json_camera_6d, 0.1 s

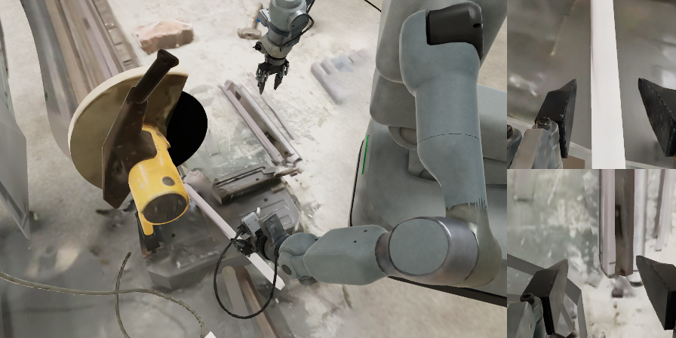R 46 -248 1271, -13 53 84, 87 -36 35, 51. L -41 184 1131, -49 0 87, 76 -50 43, 44. Camera 1096, 0 -65 -76
{"right": {"position": [0.046, -0.248, 1.271], "rotation": [-0.485, -0.773, 0.410, 0.865, -0.355, 0.353], "gripper": 0.051}, "left": {"position": [-0.041, 0.184, 1.131], "rotation": [-0.433, -0.869, -0.242, 0.756, -0.496, 0.427], "gripper": 0.044}}

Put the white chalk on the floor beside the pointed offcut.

{"right": {"position": [0.046, -0.248, 1.272], "rotation": [-0.484, -0.773, 0.410, 0.866, -0.355, 0.352], "gripper": 0.051}, "left": {"position": [-0.024, 0.173, 1.108], "rotation": [-0.405, -0.894, -0.194, 0.804, -0.449, 0.391], "gripper": 0.031}}
